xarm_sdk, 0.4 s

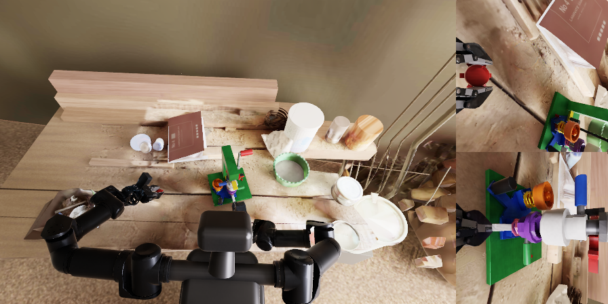R 386 -51 32, 85 23 -48, 27 -96 1, 0. L 427 359 77, 48 -51 -71, -72 -69 0, 35. Camera -110 -7 1276, 56 0 -83, 4 -100 2
right.set_servo_cartesian([385.6, -50.7, 31.8, 179.4, -61.3, 15.9])
right.set_gripper_position(0)
left.set_servo_cartesian([426.7, 359.4, 77.0, 179.9, -44.5, -46.2])
left.set_gripper_position(282)

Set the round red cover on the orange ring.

right.set_servo_cartesian([390.7, -49.2, 35.7, 180.4, -62.1, 15.1])
left.set_servo_cartesian([437.3, 306.4, 91.0, 179.7, -44.6, -54.3])
left.set_gripper_position(170)
